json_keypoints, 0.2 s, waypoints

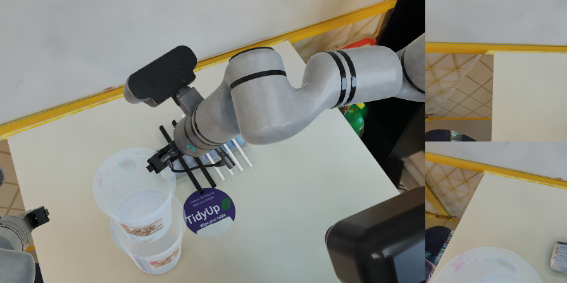R 375 153 330, 41 24 -88, 37 -93 -9, 1. L 396 394 267, 57 2 -82, 3 -100 0, 19. Camera 7 233 973, 48 -22 -85, -41 -91 0
{"right": {"points": [326.1, 123.3, 435.3, 370.8, 162.5, 330.5, 378.6, 142.8, 328.6]}, "left": {"points": [327.4, 392.4, 365.7, 396.7, 375.0, 267.4, 395.7, 413.7, 267.4]}}

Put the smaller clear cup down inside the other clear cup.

{"right": {"points": [327.0, 121.8, 402.2, 371.9, 160.2, 297.3, 379.2, 141.7, 295.5]}, "left": {"points": [327.4, 392.2, 365.7, 396.8, 374.3, 267.5, 395.7, 414.0, 267.5]}}
